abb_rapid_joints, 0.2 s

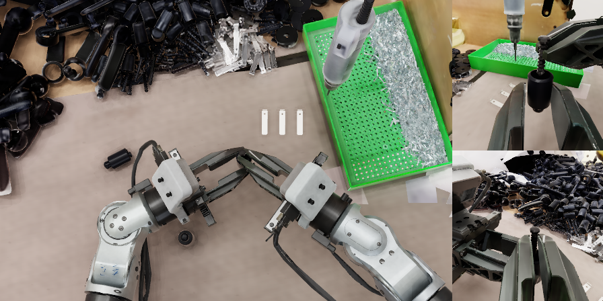R joints -33 -31 42 0 33 -7 15, 301 33 113, 54 84 -6, 84 -54 -1, 5. L joints -19 21 -5 11 -20 -7 -52, 304 42 80, 53 -85 -1, -85 -53 3, 19. Camera 142 8 852, 22 7 -97, 6 -100 -6
T_ROB_R: MoveAbsJ [-33.4,-31.0,42.2,-0.4,32.7,-6.8,14.6], vmax, fine, tool0;
T_ROB_R: g_MoveTo 4.6;
T_ROB_L: MoveAbsJ [-18.7,20.6,-5.3,11.1,-19.8,-6.7,-52.3], vmax, fine, tool0;
T_ROB_L: g_MoveTo 19.5;

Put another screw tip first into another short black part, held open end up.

T_ROB_R: MoveAbsJ [-33.3,-30.3,42.4,1.8,32.2,-8.6,15.6], vmax, fine, tool0;
T_ROB_R: g_MoveTo 0.0;
T_ROB_L: g_MoveTo 0.0;
